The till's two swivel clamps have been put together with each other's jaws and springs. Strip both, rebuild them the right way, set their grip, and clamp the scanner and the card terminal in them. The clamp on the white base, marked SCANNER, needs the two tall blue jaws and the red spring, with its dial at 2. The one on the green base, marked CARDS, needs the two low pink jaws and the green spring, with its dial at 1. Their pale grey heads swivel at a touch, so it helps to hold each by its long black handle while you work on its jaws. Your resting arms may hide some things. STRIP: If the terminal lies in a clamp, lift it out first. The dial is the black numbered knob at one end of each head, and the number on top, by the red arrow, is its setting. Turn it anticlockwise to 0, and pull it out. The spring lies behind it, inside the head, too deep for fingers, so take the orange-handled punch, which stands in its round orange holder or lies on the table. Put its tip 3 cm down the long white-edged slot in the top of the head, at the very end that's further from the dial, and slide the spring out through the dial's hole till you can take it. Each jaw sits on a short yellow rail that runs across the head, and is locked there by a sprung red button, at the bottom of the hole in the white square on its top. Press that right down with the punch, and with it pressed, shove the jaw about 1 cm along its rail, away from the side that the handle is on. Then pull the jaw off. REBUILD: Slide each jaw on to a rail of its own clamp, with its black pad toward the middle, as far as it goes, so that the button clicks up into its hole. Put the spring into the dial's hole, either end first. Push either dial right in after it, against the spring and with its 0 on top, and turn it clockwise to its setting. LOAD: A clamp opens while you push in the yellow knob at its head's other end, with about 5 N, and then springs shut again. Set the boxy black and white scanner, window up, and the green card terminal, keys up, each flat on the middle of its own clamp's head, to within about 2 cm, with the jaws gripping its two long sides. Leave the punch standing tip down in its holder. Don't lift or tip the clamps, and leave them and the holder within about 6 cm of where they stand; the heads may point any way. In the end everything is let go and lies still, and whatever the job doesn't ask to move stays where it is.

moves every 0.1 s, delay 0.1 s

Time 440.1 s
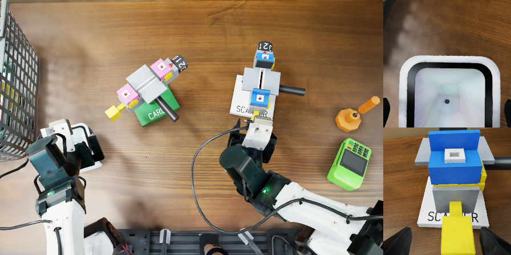C572 R537703317515540590599501483063 L420709308479569569596500530102

R508507498498500497500 L501508501
R508507498 L501506502
R507507498 L500506503
R505505498 L500508504
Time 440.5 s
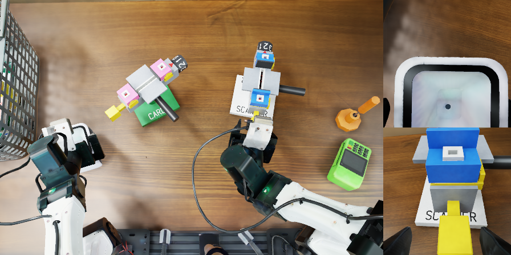C572 R538704317516541590599499483063 L420712309479570569596500530102

R503502499 L501509503
L502506502
L502503501
hold
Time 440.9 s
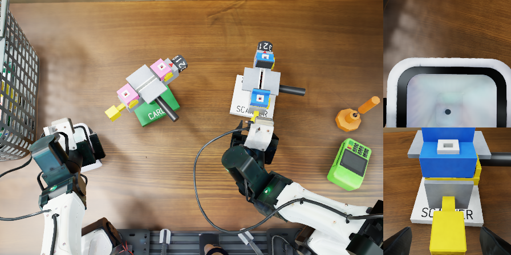C572 R539705317516542589599498483063 L420714310479570568596500529102

hold
hold
R500499500501500501460 L501500501500499501468
R500499500501500501460 L500500500500499501468
R500500500500500500478 L499500499500499501484
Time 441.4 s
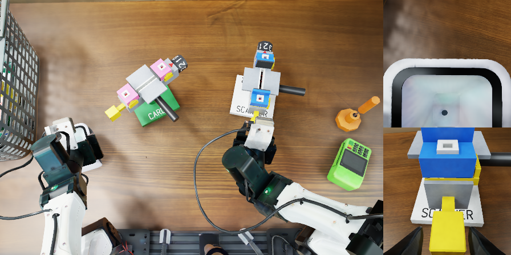C572 R539705317516541590599499483025 L421714310479570568596500529087

L499501499500499500484
L499501499500500500484
hold
R500499500500500500506
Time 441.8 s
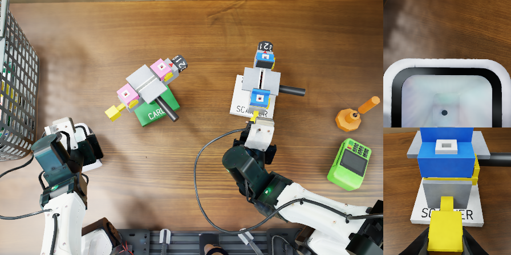C572 R539705317516541590599499483025 L420714310479570569596500529087

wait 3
L501492500
L501483500
R503499500500496500500 L500472501
R507499500500492500500 L497462505
R513500499500485499500 L494455510505500503490
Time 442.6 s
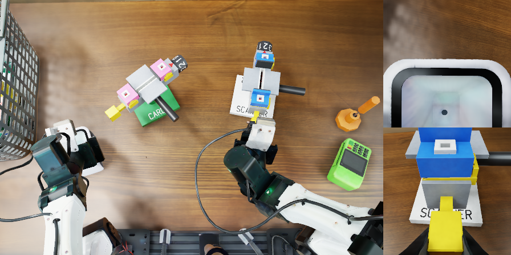C572 R540705316513542590599499486024 L422713306482575563596498529087

R516500499500481498500 L492448515508500504490
R519500501500478498500 L490451518510500505490
R519500501501477498500 L491459518510500505490
R519500503501476498500 L493468515508500505490
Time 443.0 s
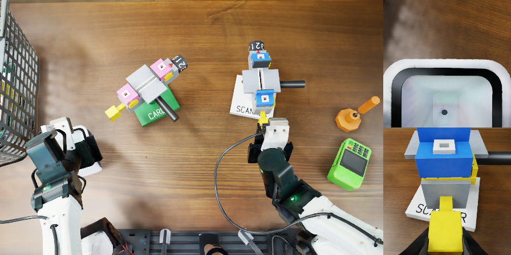C572 R546705316493542590600500508024 L422708306481575564596499529087

R518500504501476498500 L493471513507500504490
R518500505501476498500 L493471513507500504490
R518500506501476498500 L494471513507500504490
R517500507501476499500 L494473512507500504490
